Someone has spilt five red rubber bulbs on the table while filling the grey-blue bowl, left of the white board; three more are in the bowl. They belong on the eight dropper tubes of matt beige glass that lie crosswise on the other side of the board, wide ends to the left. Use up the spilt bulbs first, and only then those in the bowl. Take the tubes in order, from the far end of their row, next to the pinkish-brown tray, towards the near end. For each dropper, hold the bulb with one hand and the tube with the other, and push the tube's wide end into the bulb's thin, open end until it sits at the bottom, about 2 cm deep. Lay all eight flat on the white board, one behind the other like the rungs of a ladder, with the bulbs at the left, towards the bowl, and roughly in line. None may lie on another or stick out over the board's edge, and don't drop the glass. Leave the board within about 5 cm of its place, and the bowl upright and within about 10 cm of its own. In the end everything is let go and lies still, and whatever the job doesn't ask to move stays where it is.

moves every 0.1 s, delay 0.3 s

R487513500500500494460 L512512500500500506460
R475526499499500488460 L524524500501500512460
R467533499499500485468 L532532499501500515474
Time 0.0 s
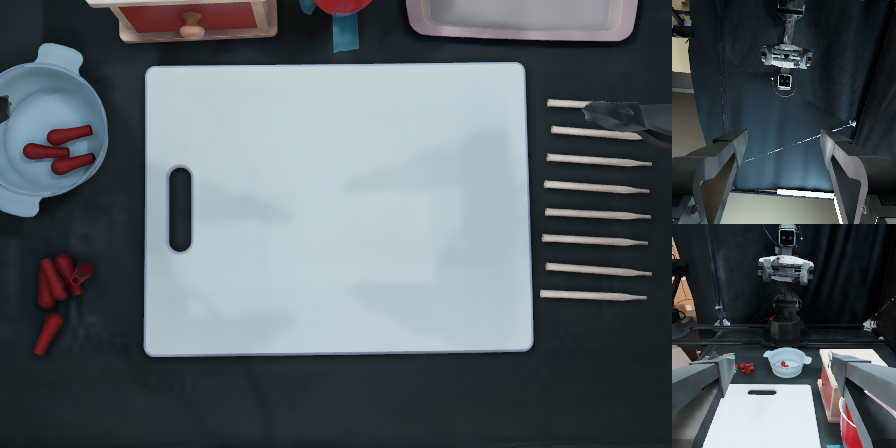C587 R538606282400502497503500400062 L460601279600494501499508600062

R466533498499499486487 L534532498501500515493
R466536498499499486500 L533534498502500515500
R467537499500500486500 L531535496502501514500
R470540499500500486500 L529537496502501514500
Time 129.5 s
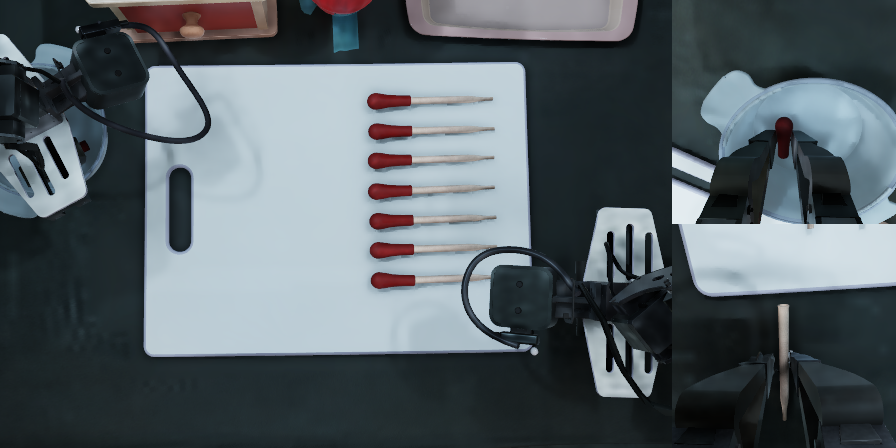C587 R564679243500600500495500400006 L442677275509600498451506587010

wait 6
R499488500497500505490 L498486501500500493490
R498477499494501509494 L498471501499500486490
R487464502490511515495 L503453501502509475491
R475457504487520520495 L508443501504518468491
R461457507485530521495 L525448500511533470491
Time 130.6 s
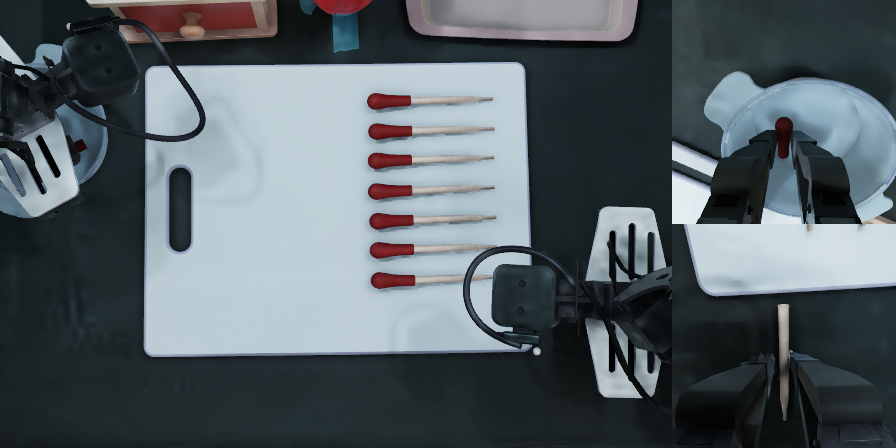C587 R563675243496600497495496400005 L442673275517598498452510587010

R452460510484535520495 L539457499518542476491
R445463511483537518495 L548468498524546482491
R439464510481537517495 L555470497527546483491
R436466511480536516495 L557476497530545485491
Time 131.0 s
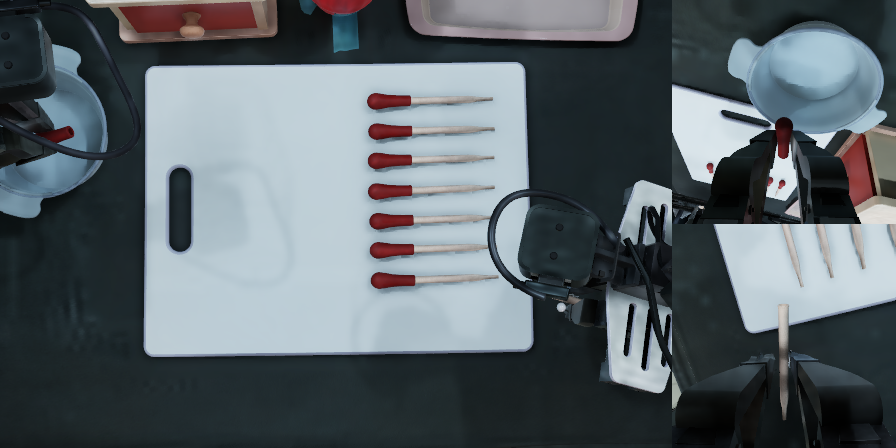C587 R554662243473595486470478407005 L447657276546589497485511598009

R435468512480535514495 L557478495531545485491
R435473515480532512495 L558480495533544486491
R435476517481530512495 L560482495534543486491
R439481522484526510495 L565483494534540486491
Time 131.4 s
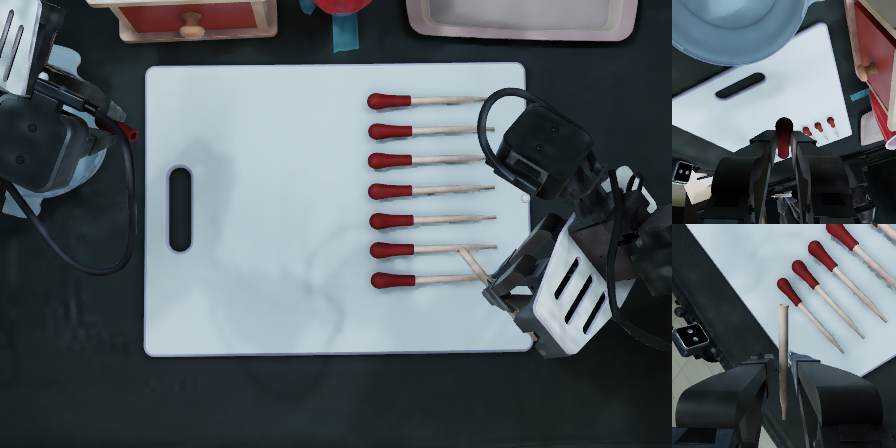C587 R533650246449584482438450439005 L463648276559580495543473586009

R444485525487521508495 L569484495533537486491
R457491525493514505495 L559490495522524490491
R469495523497509504495 L549493496511512494491
R483497514500504502495 L530495497503504497491
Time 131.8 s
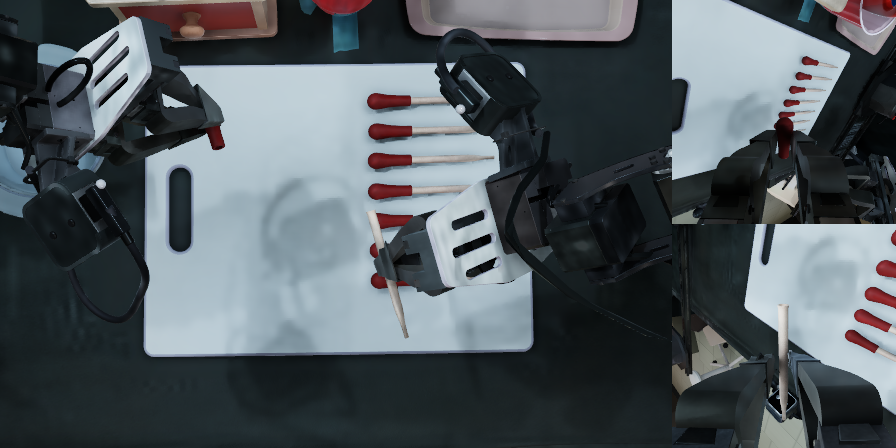C587 R509643252433573487429432482005 L487643276568573494572434521009

R491496506 L516494498
R495497502 L508495498
R497497501 L507494499
R497498501 L506494499
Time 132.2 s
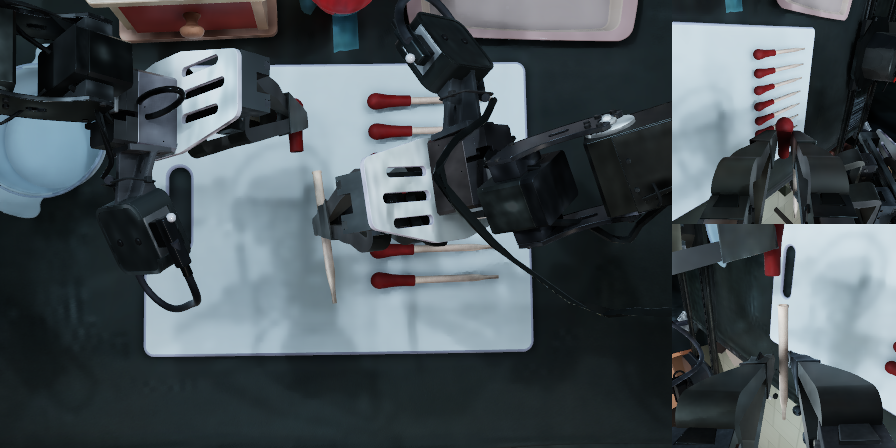C587 R502642257431572490429430490005 L497643276570571494571430506009

R498498501 L506495499
R498498501 L504496499
R499498501 L502497499
L501498499
